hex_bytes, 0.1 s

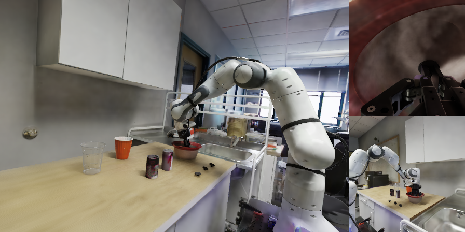R 126 292 1029, 36 93 -3, 6 1 100, 12. Camera 464, 1 6 100, 100 -9 0

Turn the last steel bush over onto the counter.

7FF7F8740800800800FFF
